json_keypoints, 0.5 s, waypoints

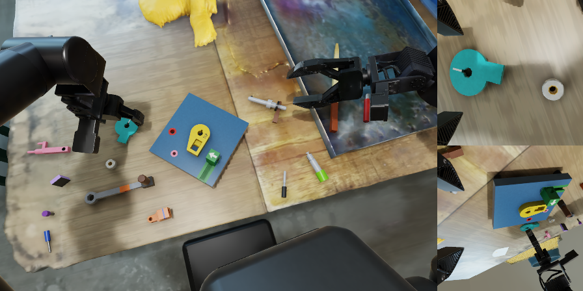R 448 -225 169, 33 82 -47, 49 28 82, 77. L 533 246 34, 13 -1 -99, 33 94 4, 99. Camera 170 38 709, 31 -8 -95, -25 -97 0
{"right": {"points": [408.0, -322.7, 226.4, 423.9, -238.4, 129.6, 471.6, -211.4, 209.2]}, "left": {"points": [516.6, 247.0, 152.8, 552.2, 302.2, 36.1, 512.9, 190.3, 31.6]}}

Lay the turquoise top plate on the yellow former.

{"right": {"points": [408.2, -322.9, 226.5, 423.9, -238.6, 129.5, 471.9, -211.5, 209.5]}, "left": {"points": [519.6, 245.8, 129.8, 555.0, 300.5, 13.0, 515.9, 189.2, 8.7]}}
